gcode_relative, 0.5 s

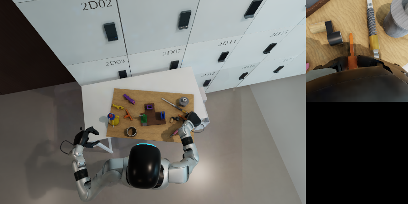R 344 -221 16, 29 41 -86, 84 -54 3, 16, tips -27 68 135, -23 88 123, -55 42 57. L 152 288 136, 20 -80 -57, 97 22 3, 32, tips 27 61 129, 32 103 127, 56 43 50. Camera -14 -21 1181, 36 2 -93, 8 -100 1

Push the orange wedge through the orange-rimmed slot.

T1 G91 G1 X3.7 Y-4.4 Z34.5 A-1.7 B-1.7 C1.2 S0.0
T2 G91 G1 X0.0 Y0.0 Z0.0 A0.0 B0.0 C0.0 S37.8
